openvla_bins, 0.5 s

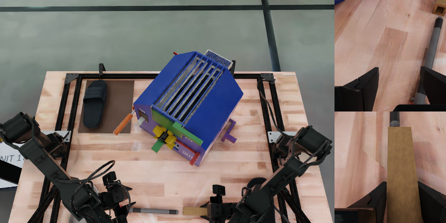R 136 376 932, -70 28 66, 4 -91 42, 28. L -130 303 891, 65 10 75, 32 86 -40, 44. Camera 1020, -1 -43 -90

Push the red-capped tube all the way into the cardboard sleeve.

128 128 128 128 128 128 39 79 164 147 127 157 186 142
